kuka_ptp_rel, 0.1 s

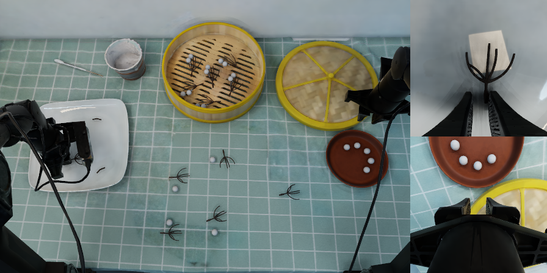R joints -9 114 -77 0 58 7, 374 -347 67, 1 0 -100, 25 97 1, 24. L joints 14 107 -52 -5 41 91, 289 362 19, 0 0 -100, -96 -28 0, 13. Camera -1 0 855, 38 3 -92, 1 -100 -3

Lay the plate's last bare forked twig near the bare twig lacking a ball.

R: GRIP(24.3)
L: PTP_REL {A1 -0.01, A2 -0.07, A3 -0.04, A4 0.05, A5 -0.10, A6 -0.06}
L: GRIP(3.5)
